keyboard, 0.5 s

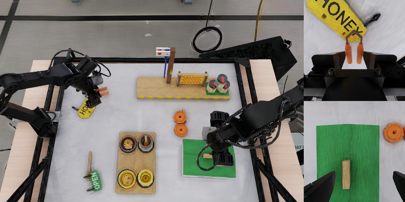R 216 798 211, -26 97 2, 5 0 100, 67. L -239 945 487, 33 93 17, -38 -3 92, 40. Camera 1000, 1 90 43, 100 -1 0

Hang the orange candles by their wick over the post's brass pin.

L> d24 r13 w17 i7 e10 j5 x11
